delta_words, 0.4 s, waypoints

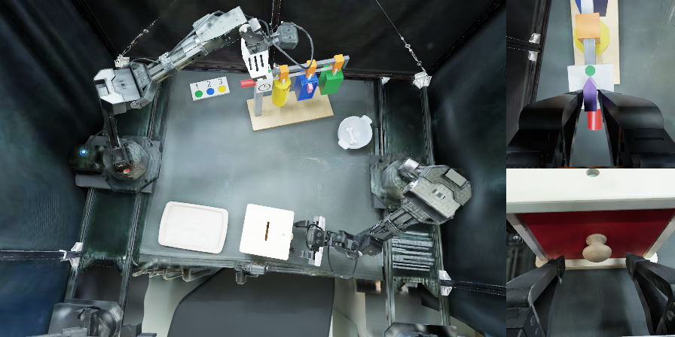R 125 1022 53, -87 48 15, 17 0 99, 64. L 25 755 511, 26 96 11, 16 7 -99, 12. Camera 1054, 0 96 27, 100 0 0

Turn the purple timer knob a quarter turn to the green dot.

R right 7 down 10 away 3 tipright 2 open 1 L right 2 up 1 away 1 tipright 1 open 28
